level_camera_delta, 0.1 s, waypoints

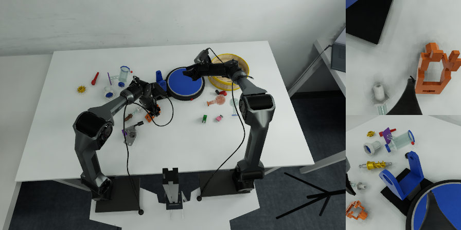R 57 763 639, -83 45 33, 46 22 86, 31. L -114 858 476, 9 99 9, 60 2 -80, 56. Camera 924, -1 89 46, 100 1 0

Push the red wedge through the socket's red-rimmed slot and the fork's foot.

R499499500500500500501 L479489529502491496474
